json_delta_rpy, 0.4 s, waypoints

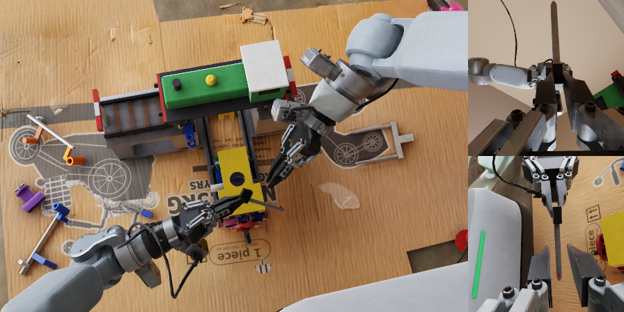R 313 -50 248, -50 68 -53, 73 0 -68, 18. L 295 11 226, 18 -97 19, 72 0 -70, 9. Camera 110 65 1206, 26 -6 -96, -22 -98 0

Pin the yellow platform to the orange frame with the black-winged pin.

{"right": {"position": {"x": 0.3, "y": -0.9, "z": -0.7}, "rotation": {"roll": -0.7, "pitch": -0.6, "yaw": 0.6}, "grip": 0.22}, "left": {"position": {"x": 12.4, "y": 12.4, "z": -14.0}, "rotation": {"roll": -1.0, "pitch": 5.0, "yaw": 3.0}, "grip": 0.00}}
